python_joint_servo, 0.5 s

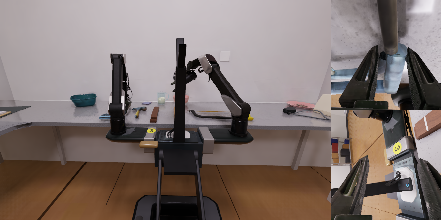R joints 33 134 -122 72 63 -16, 273 20 211, -49 77 -41, 46 -17 -87, 53. L joints 9 115 -59 39 3 14, 254 380 34, -18 1 -98, -10 -99 0, 30. Camera -787 40 389, 95 3 -31, 4 -100 0
right.servo_j([0.569, 2.343, -2.129, 1.253, 1.101, -0.284])
right.gripper.move(0.053)
left.servo_j([0.160, 2.001, -1.021, 0.673, 0.055, 0.246])
left.gripper.move(0.030)

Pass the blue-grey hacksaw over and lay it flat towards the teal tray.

right.gripper.move(0.054)
left.servo_j([0.158, 2.049, -0.984, 0.623, 0.068, 0.243])
left.gripper.move(0.000)
